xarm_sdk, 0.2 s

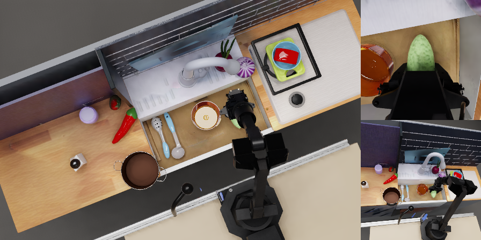R 258 -74 -51, -9 -4 -99, -17 -98 6, 43. Camera 189 117 1278, 8 -2 -100, -37 -93 -1
arm.set_servo_cartesian([257.8, -73.7, -51.1, 176.8, 4.8, -10.1])
arm.set_gripper_position(647)

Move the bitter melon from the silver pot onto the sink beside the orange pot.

arm.set_servo_cartesian([257.2, -76.3, -54.1, 176.5, 4.6, -11.0])
arm.set_gripper_position(460)
